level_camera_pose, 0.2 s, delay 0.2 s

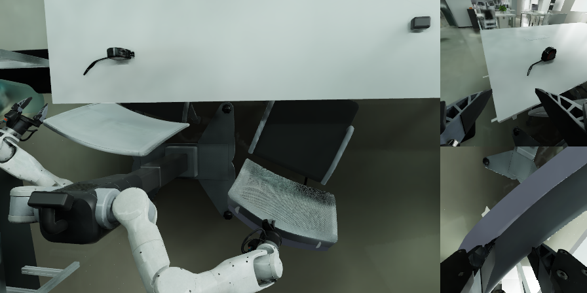R 15 1142 -455, 13 97 18, -32 -14 94, 37. L -1040 1158 28, 32 56 76, 92 -2 -38, 80. Camera 1306, -18 98 -12, 98 18 0
R504785136513597518468486594037 L240790257532556576592498462080

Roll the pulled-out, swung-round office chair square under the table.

R507786143513597520463486592000
